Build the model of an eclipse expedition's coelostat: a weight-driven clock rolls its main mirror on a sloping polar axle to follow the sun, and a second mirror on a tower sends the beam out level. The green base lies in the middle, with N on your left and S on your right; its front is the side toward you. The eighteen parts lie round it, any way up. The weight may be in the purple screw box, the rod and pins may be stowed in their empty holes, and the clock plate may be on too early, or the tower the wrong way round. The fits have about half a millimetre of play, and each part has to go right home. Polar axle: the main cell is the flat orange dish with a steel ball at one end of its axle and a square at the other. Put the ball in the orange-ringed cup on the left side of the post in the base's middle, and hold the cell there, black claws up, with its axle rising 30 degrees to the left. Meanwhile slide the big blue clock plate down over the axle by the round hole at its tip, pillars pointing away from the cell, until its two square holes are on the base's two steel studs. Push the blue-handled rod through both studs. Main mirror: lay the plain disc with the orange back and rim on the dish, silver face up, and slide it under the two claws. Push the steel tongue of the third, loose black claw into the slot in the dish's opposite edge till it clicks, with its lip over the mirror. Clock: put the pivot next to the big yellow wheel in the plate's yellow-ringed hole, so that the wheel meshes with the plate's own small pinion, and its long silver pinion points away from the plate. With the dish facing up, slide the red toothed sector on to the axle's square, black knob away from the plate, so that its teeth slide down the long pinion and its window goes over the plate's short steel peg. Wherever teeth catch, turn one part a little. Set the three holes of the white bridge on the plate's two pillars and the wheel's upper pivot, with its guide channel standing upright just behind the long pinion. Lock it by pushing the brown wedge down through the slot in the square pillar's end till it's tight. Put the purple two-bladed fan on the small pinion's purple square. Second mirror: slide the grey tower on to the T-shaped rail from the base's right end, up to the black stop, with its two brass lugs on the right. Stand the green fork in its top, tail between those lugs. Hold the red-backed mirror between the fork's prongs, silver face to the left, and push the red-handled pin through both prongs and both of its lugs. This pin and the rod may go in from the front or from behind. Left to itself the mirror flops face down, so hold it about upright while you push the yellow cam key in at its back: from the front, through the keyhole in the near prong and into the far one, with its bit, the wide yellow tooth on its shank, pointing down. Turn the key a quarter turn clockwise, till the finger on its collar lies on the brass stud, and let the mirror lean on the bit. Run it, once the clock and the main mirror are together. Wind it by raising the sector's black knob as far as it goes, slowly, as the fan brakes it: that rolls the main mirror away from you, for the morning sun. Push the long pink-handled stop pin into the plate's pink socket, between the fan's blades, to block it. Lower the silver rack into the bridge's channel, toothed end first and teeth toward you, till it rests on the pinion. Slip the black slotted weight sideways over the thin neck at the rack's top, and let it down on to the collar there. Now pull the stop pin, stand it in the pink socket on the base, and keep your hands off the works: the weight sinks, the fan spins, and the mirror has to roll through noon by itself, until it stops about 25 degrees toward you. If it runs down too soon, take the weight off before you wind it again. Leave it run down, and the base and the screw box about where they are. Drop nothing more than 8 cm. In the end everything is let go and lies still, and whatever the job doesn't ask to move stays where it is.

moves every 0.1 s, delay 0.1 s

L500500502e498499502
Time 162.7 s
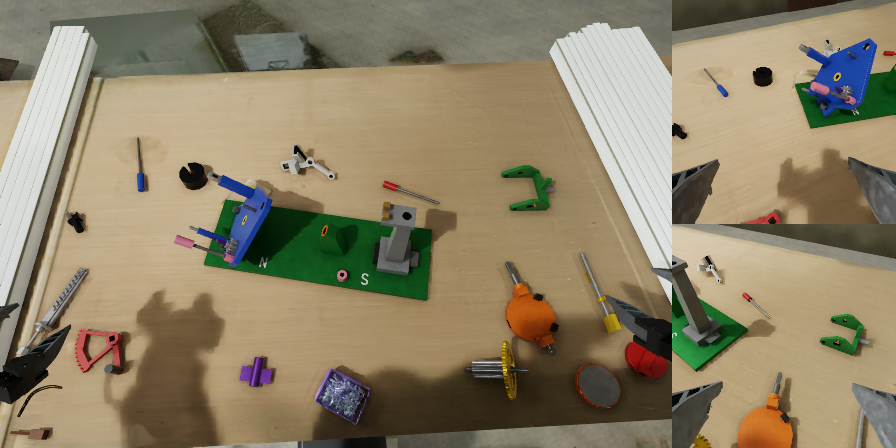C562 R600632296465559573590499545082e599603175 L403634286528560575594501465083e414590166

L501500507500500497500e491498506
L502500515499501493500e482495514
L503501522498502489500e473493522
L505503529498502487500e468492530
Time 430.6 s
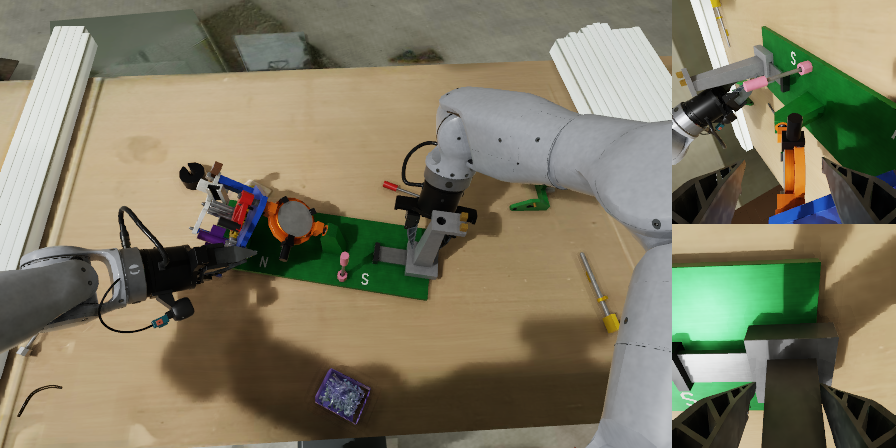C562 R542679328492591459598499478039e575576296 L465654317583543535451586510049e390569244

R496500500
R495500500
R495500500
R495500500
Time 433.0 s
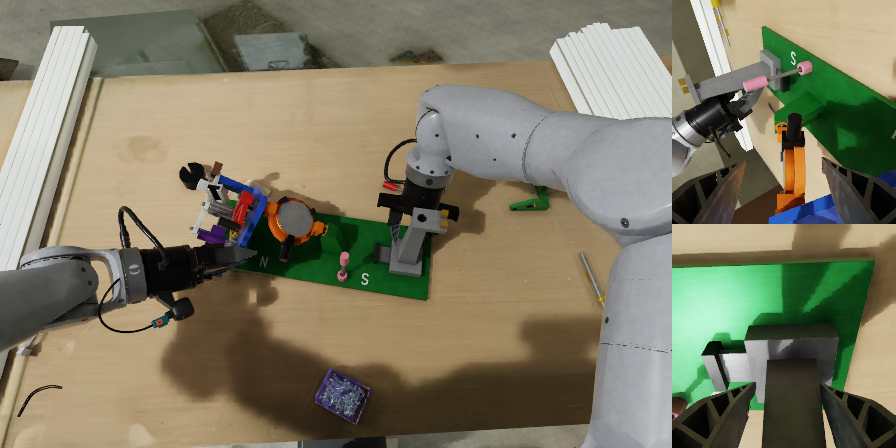C562 R534679330492591459598499478039e570577297 L465654317583543535451586510049e390569244

R494500500
R494501500
R495500500
R496500500
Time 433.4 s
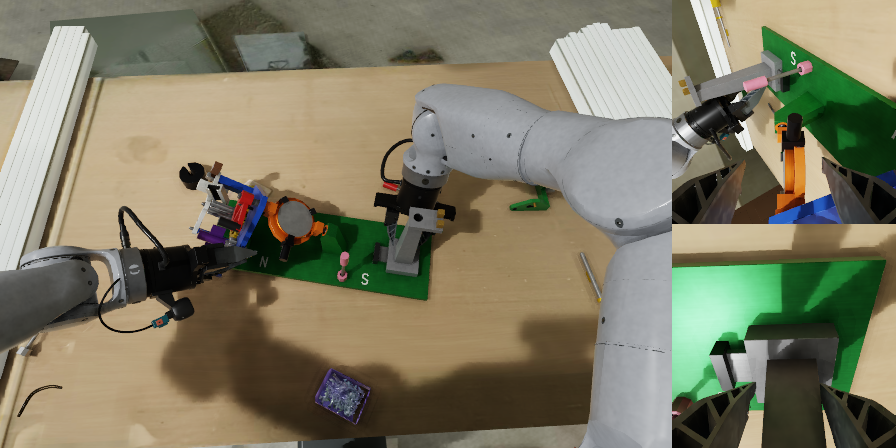C562 R533679330492591459598499478039e569577298 L465654317583543535451586510049e390569244

R496500500
R496500500
R495500500
R495500500
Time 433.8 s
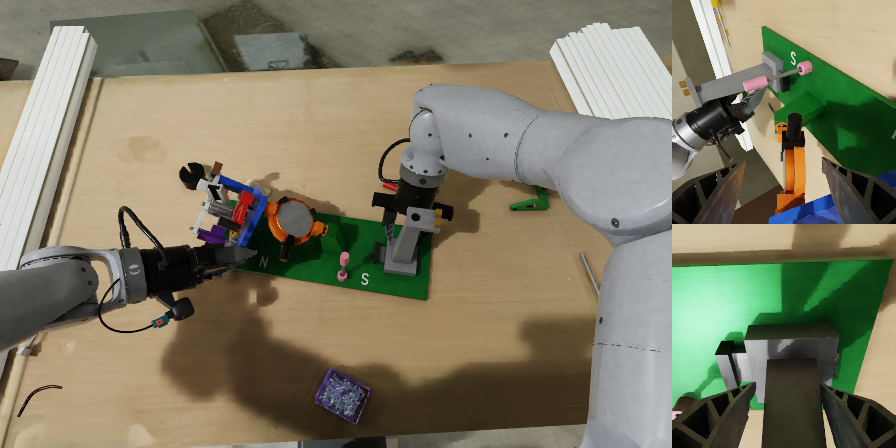C562 R532679330492591459598499478039e568577298 L465654317583543535451586510049e390569244

R495500500
R495500500
R494500500
R494500501
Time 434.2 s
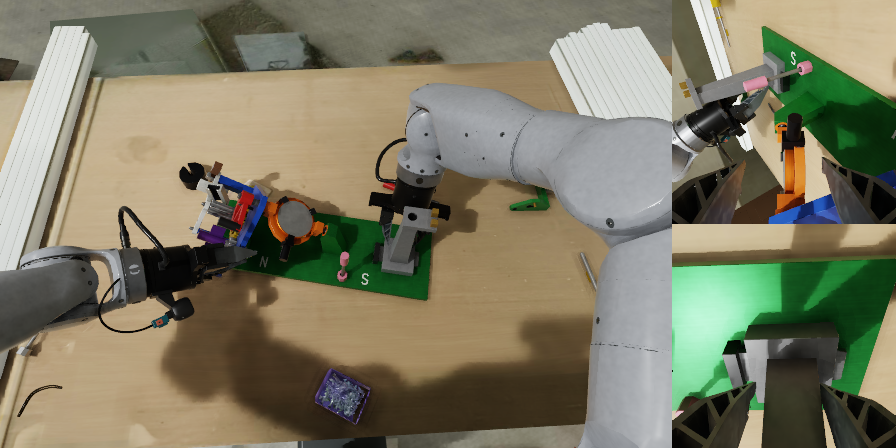C562 R530679330492591459598499478039e567577298 L465654317583543535451586510049e390569244

R495500501
R495500500
R495500500
R495500500
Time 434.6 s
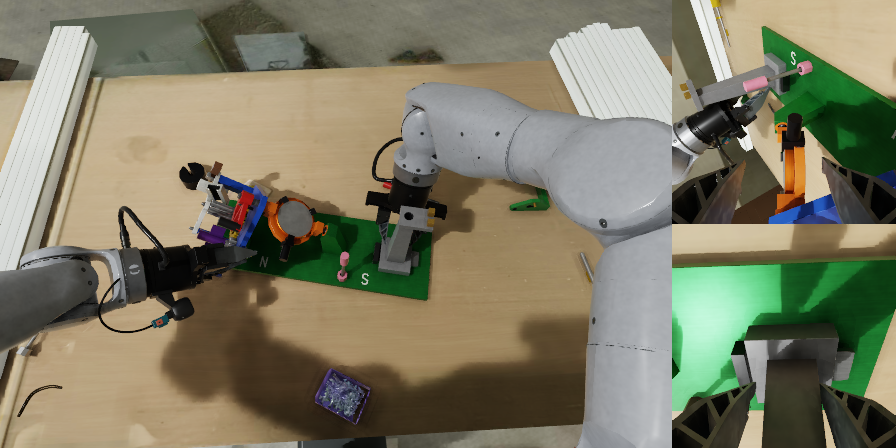C562 R529679330492591459598499478039e566578298 L465654317583543535451586510049e390569244

R495500500
R496500500
R496500500
R496500500
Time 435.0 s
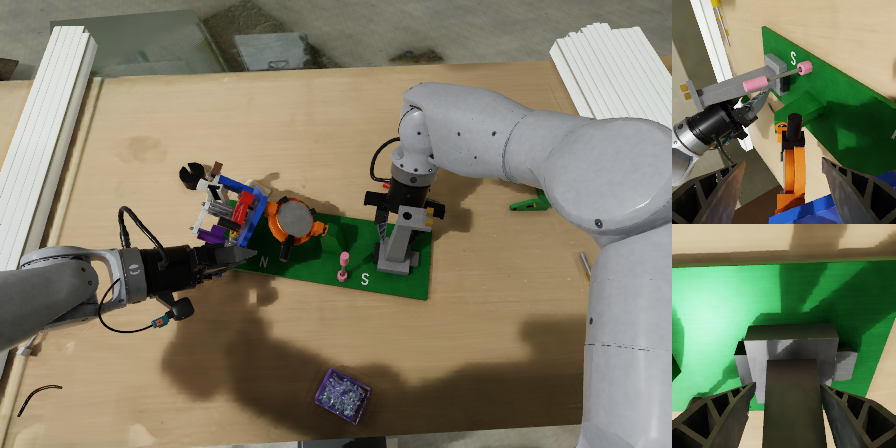C562 R528679331492591459598499479039e566578298 L465654317583543535451586510049e390569244

R496500500
R500500500
hold
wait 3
R499500500500500499517
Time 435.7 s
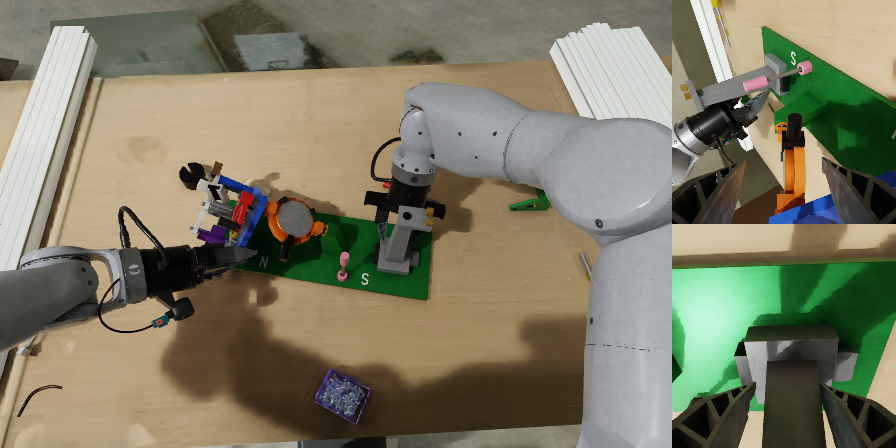C562 R528679331492591459598499478039e566578298 L465654317583543535451586510049e390569244

R499500500500500499517
R500500500500500500510
hold
hold
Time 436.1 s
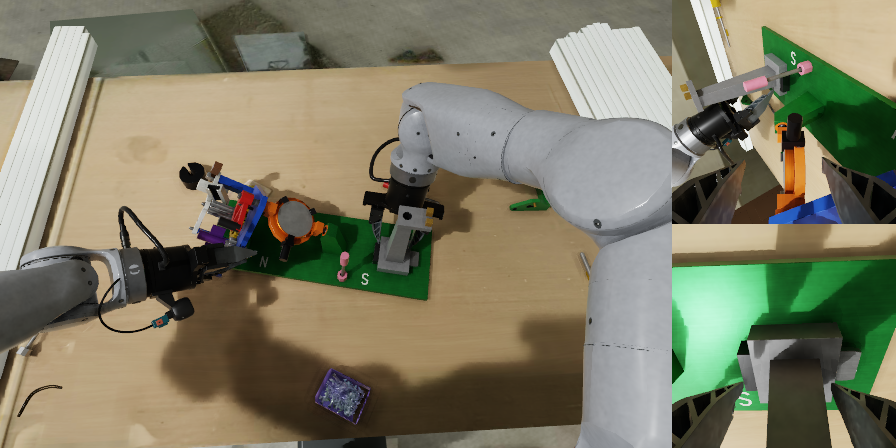C562 R528679331492591459598499478055e565578298 L465654317583543535451586510049e390569244

hold
R502491504
R503482508
R502476513
R501476513
R501477512
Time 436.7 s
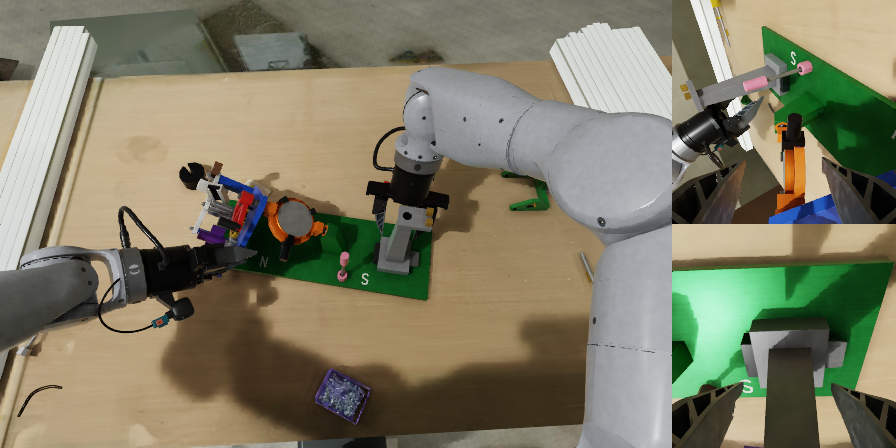C562 R529672333492591458598499478055e565576298 L465654317583543535451586510049e390569244

R501478512
R501479511e490490499
R500479511e489490499
R503487508
